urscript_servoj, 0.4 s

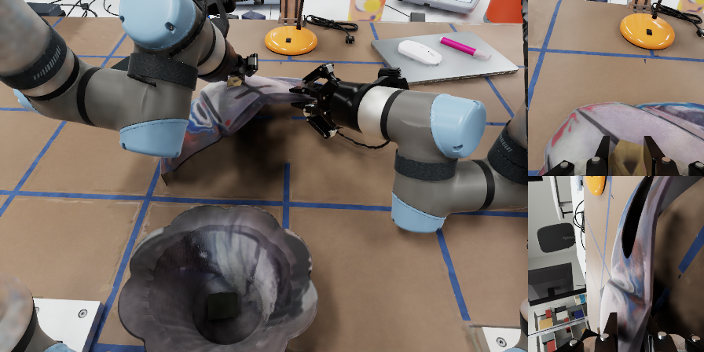R joints 99 -45 134 -245 -57 84, 507 -15 87, 67 66 -34, -33 -15 -93, 22. L joints -104 -112 -133 23 91 -13, 542 110 108, 73 -15 -67, -7 -99 14, 30. Camera -68 11 481, 68 5 -73, 6 -100 -1
servoj([1.7237, -0.7923, 2.3374, -4.2846, -0.9902, 1.4663]) # right
rq_move(192) # right
servoj([-1.8176, -1.9599, -2.3296, 0.4019, 1.5865, -0.2323]) # left
rq_move(167) # left

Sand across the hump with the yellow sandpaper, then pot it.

rq_move(254) # right
servoj([-1.8822, -1.9426, -2.2313, 0.1880, 1.6905, -0.2392]) # left
rq_move(253) # left
